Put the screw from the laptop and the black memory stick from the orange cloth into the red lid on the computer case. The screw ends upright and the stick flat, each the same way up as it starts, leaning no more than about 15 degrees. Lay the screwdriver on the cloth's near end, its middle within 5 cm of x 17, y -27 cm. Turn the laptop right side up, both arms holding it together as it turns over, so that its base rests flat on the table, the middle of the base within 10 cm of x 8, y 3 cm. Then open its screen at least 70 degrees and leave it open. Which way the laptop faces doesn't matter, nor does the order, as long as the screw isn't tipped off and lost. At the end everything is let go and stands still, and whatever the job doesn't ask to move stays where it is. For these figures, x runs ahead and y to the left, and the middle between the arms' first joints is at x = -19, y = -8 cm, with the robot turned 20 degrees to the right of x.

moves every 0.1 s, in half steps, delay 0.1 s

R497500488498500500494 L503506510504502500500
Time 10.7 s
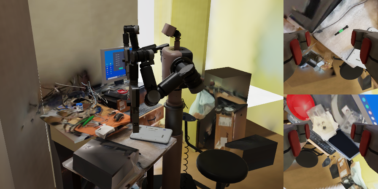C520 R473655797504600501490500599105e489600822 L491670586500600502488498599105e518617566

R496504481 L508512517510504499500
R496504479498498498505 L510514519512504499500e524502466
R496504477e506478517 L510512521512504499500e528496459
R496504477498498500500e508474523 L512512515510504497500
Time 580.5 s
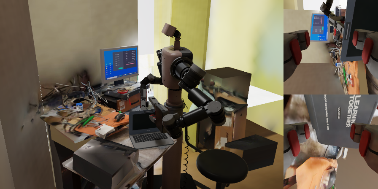C520 R505700678499534406500406466106e551670814 L519662640472503596501600497106e595624541

hold
hold
hold
hold
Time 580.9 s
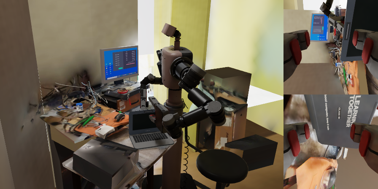C520 R505700678499534406500406466106e551670814 L519662640472503596501600497106e595624541

hold
hold
hold
hold
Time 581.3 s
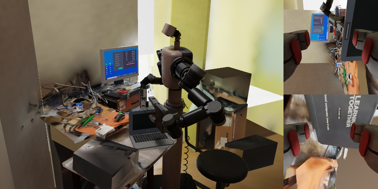C520 R505700678499534406501406466106e551670814 L519662640472503596501600497106e595624541

hold
hold
hold
hold
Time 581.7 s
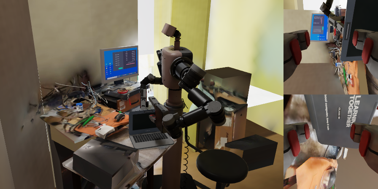C520 R505700678499534406501406466106e551670814 L519662640472503596501600497106e595624541

hold
hold
hold
hold
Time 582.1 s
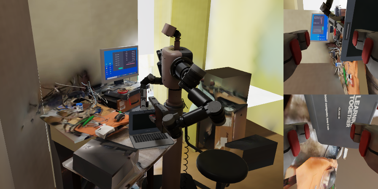C520 R505700678499534406501406466106e551670814 L519662640472503596501600497106e595624541

done
